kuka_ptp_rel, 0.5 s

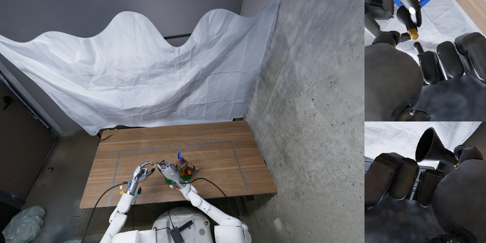R joints -52 -28 -48 -107 -85 -13 -39, 459 126 273, 82 50 -26, -26 -8 -96, 17, tips -66 -152 218, -66 -178 219, -31 -144 124, -10 -148 121, 4 -149 111. L joints 87 40 -1 -123 -21 -14 2, 438 156 282, 28 -96 1, 94 28 -20, 29, tips -51 141 226, -49 180 226, -23 143 133, -4 147 129, 11 154 118. Camera -90 -40 1311, 67 -1 -75, -6 -100 -3

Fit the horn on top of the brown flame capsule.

R: PTP_REL {A1 3.97, A2 3.76, A3 2.63, A4 -3.41, A5 14.20, A6 4.70, A7 19.68}
R: GRIP(0.0)
L: PTP_REL {A1 10.15, A2 1.63, A3 -10.15, A4 -13.02, A5 8.36, A6 4.76, A7 6.63}
L: GRIP(30.7)
